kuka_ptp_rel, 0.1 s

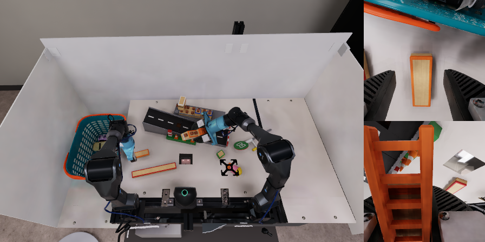R joints 16 102 -68 55 56 51, 318 -8 115, 3 73 -69, -89 -29 -35, 32. L joints 5 89 -54 -1 60 -99, 255 304 45, -2 -2 -100, 96 27 -2, 60. Camera -196 35 1006, 56 2 -83, 0 -100 -2

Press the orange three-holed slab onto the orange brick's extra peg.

R: PTP_REL {A1 -0.01, A2 0.03, A3 0.07, A4 0.04, A5 -0.03, A6 -0.12}
R: GRIP(0.0)
L: PTP_REL {A1 -0.05, A2 -0.03, A3 0.10, A4 0.01, A5 -0.08, A6 -0.05}
